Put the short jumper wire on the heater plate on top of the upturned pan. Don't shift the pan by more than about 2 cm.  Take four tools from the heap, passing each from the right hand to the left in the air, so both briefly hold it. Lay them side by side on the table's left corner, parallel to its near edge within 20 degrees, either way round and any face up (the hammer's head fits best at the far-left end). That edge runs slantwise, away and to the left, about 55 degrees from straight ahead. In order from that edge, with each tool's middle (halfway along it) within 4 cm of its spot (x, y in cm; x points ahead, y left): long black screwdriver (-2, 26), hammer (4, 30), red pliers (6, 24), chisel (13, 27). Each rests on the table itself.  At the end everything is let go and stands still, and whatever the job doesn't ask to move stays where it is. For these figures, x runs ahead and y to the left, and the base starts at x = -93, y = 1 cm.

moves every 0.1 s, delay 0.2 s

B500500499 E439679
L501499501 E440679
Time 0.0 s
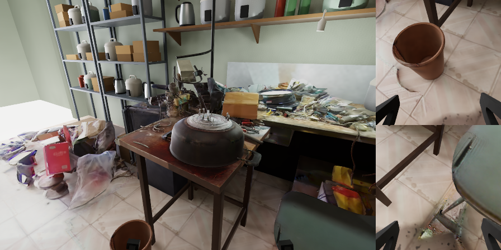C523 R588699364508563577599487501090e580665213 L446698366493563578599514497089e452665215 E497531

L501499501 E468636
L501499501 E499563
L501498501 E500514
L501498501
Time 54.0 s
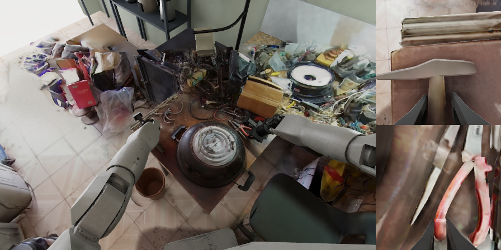C558 R581729375468593521554500584013e632610285 L438724380467586539575499566027e447627263 E488558

R498473501500500502490 L499471498502501496500
R501464503500501503490 L499466498503501494500
R500452506498503506490 L501467496504502490500
R498447507496504508490 L505470495505503488500
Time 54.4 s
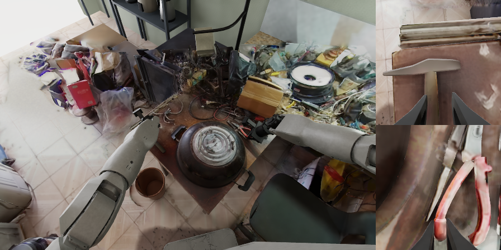C558 R579723372468593518553502585013e636607284 L440714381473587541576493564027e440628257 E488558

R494444507495505513490 L508471495507504486500e481508472
R492445506494505515490 L510472496508505485500e484508473
R492448502492506516490 L513474494508505484500
R492449501492506516490e514490491 L513474494507505484500
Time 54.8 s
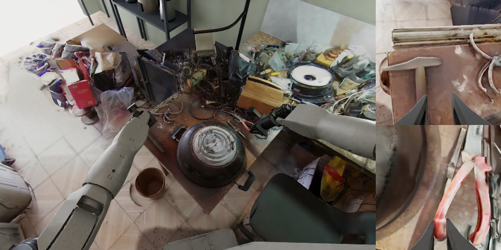C558 R576705372454588512557519580013e644601283 L443700381491586551575472560027e432630249 E488558

R487450501492506517490e511494491 L512473495507504484500
R485455498491506517490 L510470498508504485500
R479463490490505516490 L511469498508505485500
R474463492491505516490 L512470497508505484500
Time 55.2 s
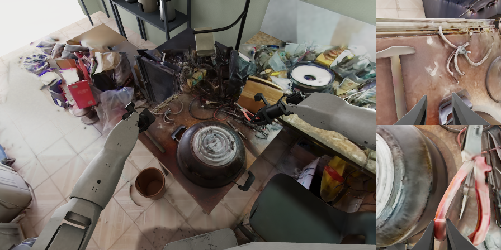C558 R571686372436576507557542571013e648597280 L450690380514579559571450550027e427632241 E488558

R468463494491506517490 L511471496507504484500e497504485
R465464494491506518490 L511472496507504485500e500505486
R463466492491506517490 L514472497508504484500
R463468491491505517490 L516471497508505484500
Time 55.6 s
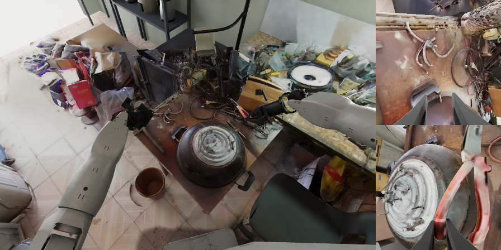C558 R560673369421561503551563558013e649598278 L454677380533567567560430540027e424633236 E488558

R463471491492505516490 L517477496507505485500
R464474492493505516490 L515481496506504487500
R472479493494503512490 L510486498504502490500
R472482494494503512490 L515487498505503490500
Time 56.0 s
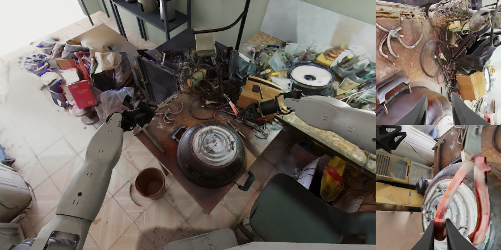C558 R547663365410544504540580545013e648601276 L461668379551551570546416528027e425634233 E488558

R468482495493504513490 L520487498506503488500
R470482496495504512490 L519491497505503489500
R467485493495503512490 L522495497504503489500
R465486493494504514490 L523495497505503488500
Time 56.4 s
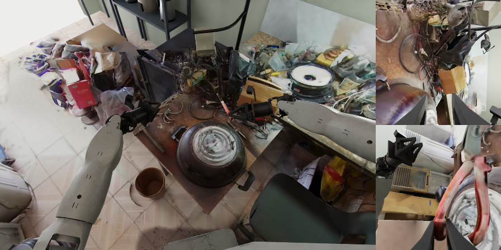C558 R537658362405531504530589535013e646605275 L468663378560537571535408519027e426636232 E488558

R470487496495504512490e489511500 L521495498504503489500e504501501
R467488493495504512490e488512499 L522496497504503489500e504500501
R468487495495504512490 L520495498505503490500
R470485498495504513490 L516493500505502491500
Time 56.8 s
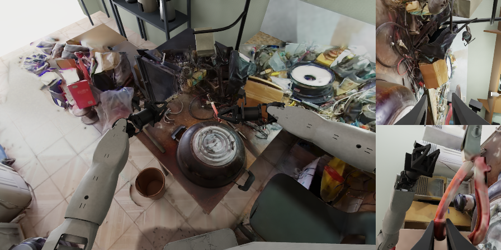C558 R525657358402517507519595525013e641611274 L477661377568522570520403511027e430637232 E488558

R479489498497502508490 L510495500503501494500
R484491498498502506490 L511497499502501495500
R486490500498503507490 L510497499502502495500e499497503
R487489501498503507490 L510498499502502495500e498497504
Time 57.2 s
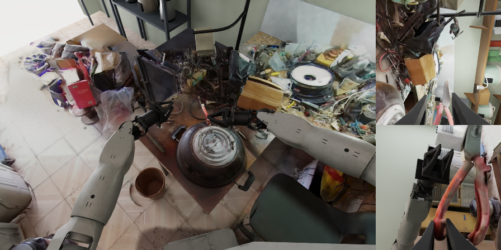C558 R516655356401507510509598519013e637616273 L481658377570512570511401506027e431638232 E488558

R487490500499502506490 L508498500502501496500
R488491500499501505490 L503495501502500497500
R490490501499502505490 L502496502502500497500
R492490502499502505490 L503497501502500497500
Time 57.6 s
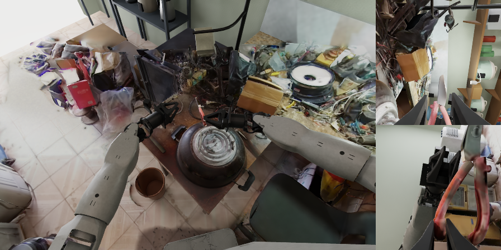C558 R512654355401502513504599516013e635618272 L486659376573506568506400503027e432638233 E488558

R492491502499502505490 L504497501501500497500e496496504
R491491501499501504490 L506496500501501497500e495496504
R494491502500501503490 L502496501
R498492503 L496498502
